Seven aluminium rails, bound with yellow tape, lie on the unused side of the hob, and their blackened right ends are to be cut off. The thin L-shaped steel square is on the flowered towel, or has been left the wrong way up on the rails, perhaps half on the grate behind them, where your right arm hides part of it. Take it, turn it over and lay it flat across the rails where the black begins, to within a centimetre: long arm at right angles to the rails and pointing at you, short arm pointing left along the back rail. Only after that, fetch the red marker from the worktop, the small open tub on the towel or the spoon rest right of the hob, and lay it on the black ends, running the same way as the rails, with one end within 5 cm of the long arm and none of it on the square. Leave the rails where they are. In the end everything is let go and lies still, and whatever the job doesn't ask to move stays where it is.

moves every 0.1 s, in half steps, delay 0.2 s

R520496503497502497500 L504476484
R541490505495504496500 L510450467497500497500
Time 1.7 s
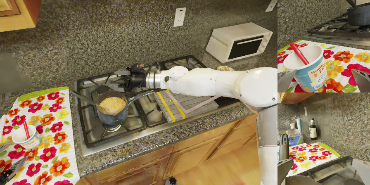C546 R473619384402513517518505598086e588570315 L386650315539526589586525455086e423635207

R556484510496506494500 L511436459e490476441
R538490506497504497500 L505460474e487472448
R537488505497504497495 L522472487494500500500
R546492502496504494495 L544464495493500497500
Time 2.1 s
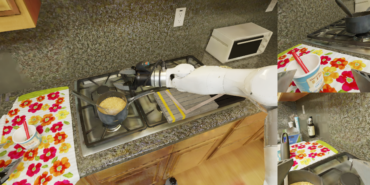C546 R481617386403516520521507597086e592567313 L387641310539525589586523455086e423634201

R557486507496506494500 L555448497
R557484507495506496500 L560458505498502499494e501484458
R555484506495506496500 L565468514496502499494e498480459
R555484506496506494500 L568476517494504500500
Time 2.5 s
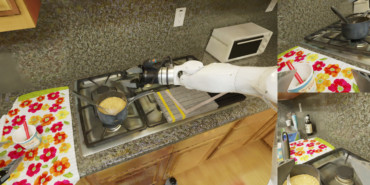C546 R490615386405520522524510596082e597564310 L397632310539527588587520455084e423632195

R535488503 L543482512
R535488503499504497494 L541482511
R543490499495504496494 L554480516497500497500
R555486501495506496500 L570472520e500494489
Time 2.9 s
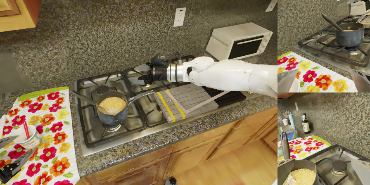C546 R498613387406524524528512595079e603561306 L407629313540530587587518453081e424631190

R535488503 L544482512e497490490
R536488501497502497500 L545488511496502500492
R546490498496504494500 L556482517494502498492
R555484501495506496500 L571474520498504499495
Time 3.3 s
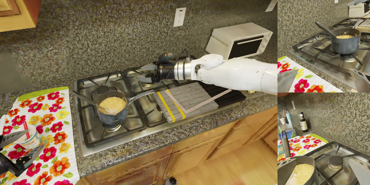C546 R507611386408528526531514594076e609559302 L419624317541531586587515453076e424631189

R536488501 L542482514
R534488500499504497495 L544486512498504499500
R546490498496504494495 L558486517
R555484497495506496500 L573480521498504499500
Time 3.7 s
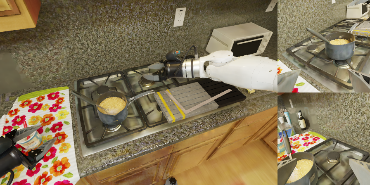C546 R514609386409530527533516593074e612558298 L427621319542532585586514452073e424631191

R536486501 L546486513
R535488498499502497500 L547490511498504499493
R544488495496504494500 L559492518497504497493
R555484497495506496500 L576488520499506497500
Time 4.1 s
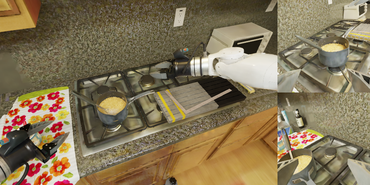C546 R521607385410534528536517592072e617557294 L438619323543534583586512450071e423632193

R533486497 L547492511
R536490496499504497494 L549494512498504499500
R545490493496504494494 L559496518e488488515
R552482492495504496500 L577494518498506499500e487486518
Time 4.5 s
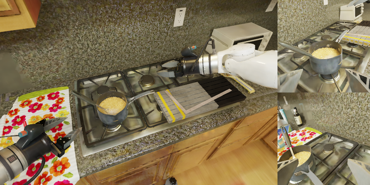C546 R530605385412537530539519590069e620556290 L449618326546535582585510448067e422632197

R533486497 L548500509
R536488496499504497500 L547500511498504499493
R546490492497504497500 L560500516496504499493
R552484492497506497500 L577498516496508499500e485488533
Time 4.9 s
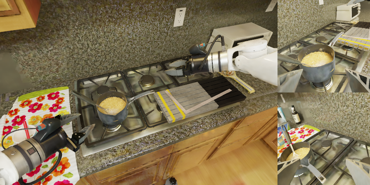C546 R537603383414541531542520589066e623555286 L460617329547536580584509446064e420630201

R534488496 L549496512e481474510
R533488493497504497495 L545502511
R543490488495504496495 L558502515498504499500
R553484490495504496500 L579496517497508497500e499500549
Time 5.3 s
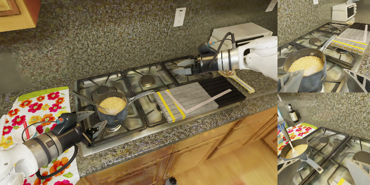C546 R545601382416543533545521587064e626555281 L471618333549537579583508444061e418629207

R534488496 L549496512e488484526
R534490494499504497500 L548498509498504499492
R544492486497504497500 L558502515498504499492
R552486487495506496500 L579496517499508497500
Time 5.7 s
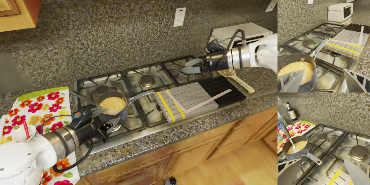C546 R553599380418546533547522585062e627554278 L482618336552538576581506442057e418629215

R534488494 L552496511e496488535
R533488491500504496495 L550496510498504499500e494484534
R542490486498504495495 L556504517496502500500
R551488485496504494500 L577500518496506499500
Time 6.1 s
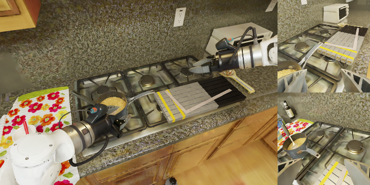C546 R562597377420550534550524583058e629553273 L495617339555539574579505439053e420629225

R535490492 L549500512496506499500e497480535
R535490492497504497500 L547502511496506499494
R544492486495504496500 L554508520497504501494
R552488485496506494500 L578506521496508499500e519490563
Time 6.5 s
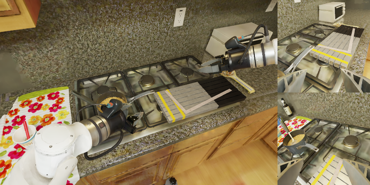C546 R569596374422553534553525581057e629551270 L506618342557541571577503437049e421627235

R533492491497504497500 L549502512498506499500e503476537
R534490489497504497494 L544506512497506503500
R542492484496506494494 L555512518494506504500
R553488484496506494500 L575508522496510500500e526478563
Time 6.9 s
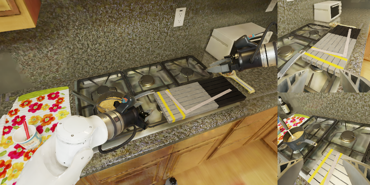C546 R576594372424555534555526580055e629549267 L515619345559542569575502434048e423625243

R535492487 L551504513498506499500e506468536
R536494490498504495500 L543510516497506503500
R543494482496506494500 L554516520494508504500
R552488481496506494500 L570516524494510504500
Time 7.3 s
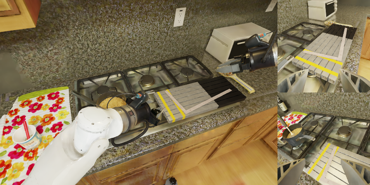C546 R583593369427559535558526577052e629548265 L527621349562545565572501430048e427621252

R535492487 L548508514497508503500e510462536
R534494489497504497494 L548510514497508503495e508450535
R541494481496506494494 L548520525495508507495
R552490481494508493500 L566526525495512509500
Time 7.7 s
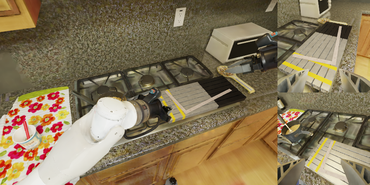C546 R591591366429561535560526575049e628546262 L537623353564548560568501426046e432616261

R535492487497504497500 L546512515498508506500
R516498497 L546512515497508503500e522454532
R503502499 L556518521494510504500e530442539
L563524526495510509500
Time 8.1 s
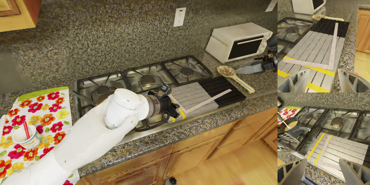C546 R597590363432564536563526573046e627545261 L548626357567551554563501422044e438610269

Re508510496 L544516514496506505500
Re510510497 L546514513496508505500e536460529
R497496501 L556518521495510507500e551450534
L562520523497512507500
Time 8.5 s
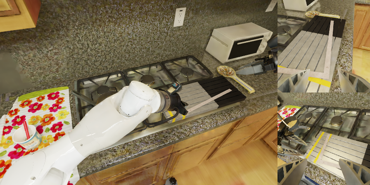C546 R597590363432564536563526573046e628545261 L558630361567556548558500419044e446602275

L546514515498508506500
L536510513497506503500
L536510513497506503500
L532512512499504504500e540468513
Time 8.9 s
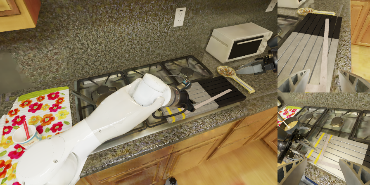C546 R597590363432564536563526573046e628546261 L567633364568560543553500415044e455595280

L529508509499504504500e533468510
L521508508
L517506506499504502500
L516504504
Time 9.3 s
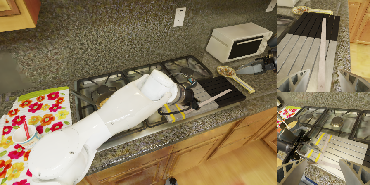C546 R597590363432564536563526573046e628546260 L573635367568562540550500414044e462591283

L512504507499502502500
Re507508498 L515504506
Re508510496 L515504506499502502500
L509502504e516482502
